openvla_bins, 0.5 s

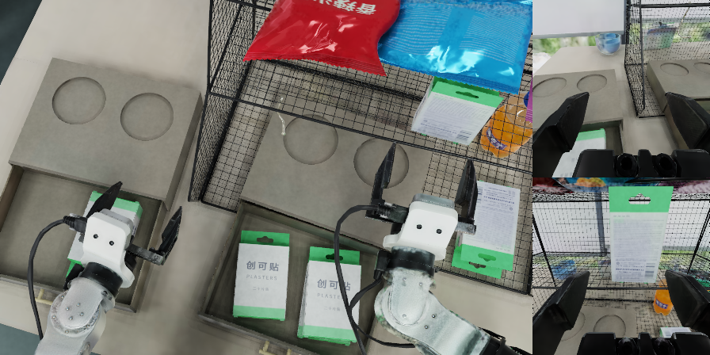R 185 -18 746, 24 -93 26, 97 22 -8, 81. L -151 32 837, 37 -77 51, 92 36 -13, 81. Camera 934, 0 -35 -94

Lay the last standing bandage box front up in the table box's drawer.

135 116 119 141 132 130 255 128 128 128 128 128 128 255
